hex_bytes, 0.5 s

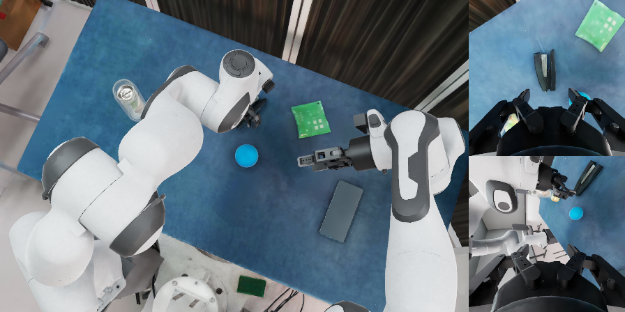R 161 1214 215, -88 45 -11, 45 89 3, 85. L 1 1393 392, 0 100 -4, 68 -3 -73, 85. Camera 1473, -1 98 19, 100 1 0

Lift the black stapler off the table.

8018018068127F97EB00A8038067FD8057F780C016
